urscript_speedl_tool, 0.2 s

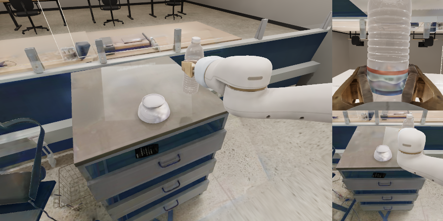R 94 241 535, -28 23 93, -96 1 -29, 59. Camera 432, 0 65 76, 100 0 0

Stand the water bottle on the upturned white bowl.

speedl(in_tool([-0.003, 0.003, -0.001, 0.00, 0.00, 0.00]), a=5)
rq_move(228)
